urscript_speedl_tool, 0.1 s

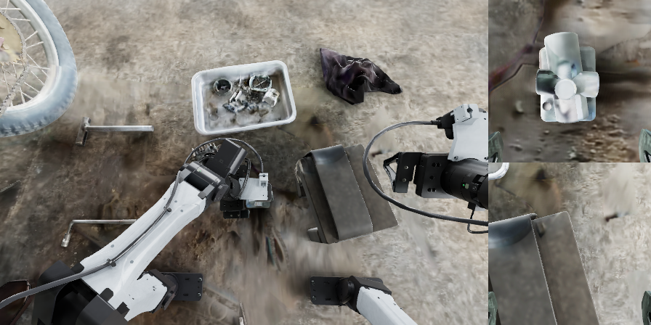R 300 402 116, 0 87 48, 100 1 -2, 98. L -24 629 97, 38 92 -1, 1 -2 -100, 91. Camera 726, -4 95 30, 100 5 0

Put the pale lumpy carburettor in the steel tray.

speedl(in_tool([0.000, 0.000, 0.000, 0.00, 0.00, 0.00]), a=5) # right
rq_move(0) # right
speedl(in_tool([0.009, -0.009, 0.072, 0.00, 0.00, 0.00]), a=5) # left
rq_move(17) # left
